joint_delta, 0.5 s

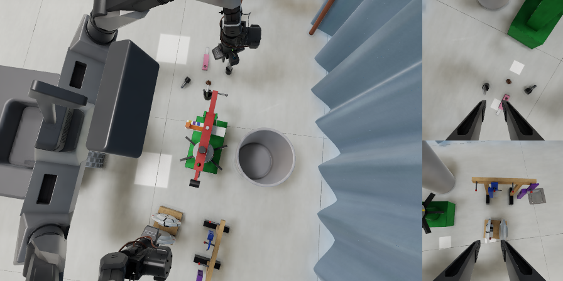R joints 5 91 -16 -27 -4 9, 222 -319 329, 14 0 -99, -9 -100 -2, 32. L joints 8 117 -70 8 -1 69, 360 395 248, -1 8 -100, -88 -47 -3, 26. Camera 365 -89 1080, -2 16 -99, 99 15 0

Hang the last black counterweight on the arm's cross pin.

R502682404500511522499 L555622404485445473501
